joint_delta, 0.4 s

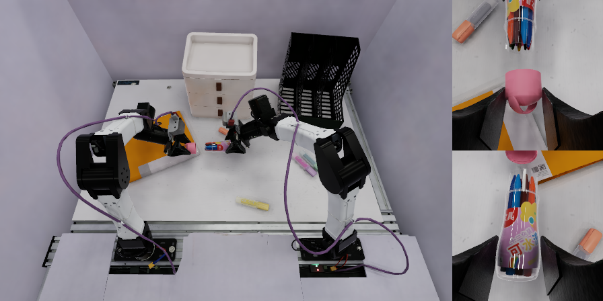R joints 29 115 80 -14 -53 -43, 353 33 91, -6 88 -47, 100 7 0, 49. L joints 1 109 75 -56 65 91, 346 176 91, 2 -90 -43, -100 -2 -1, 41. Camera -117 26 853, 51 1 -86, 0 -100 -2

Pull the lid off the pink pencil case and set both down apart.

R499493477503514503457 L508496475521500488459
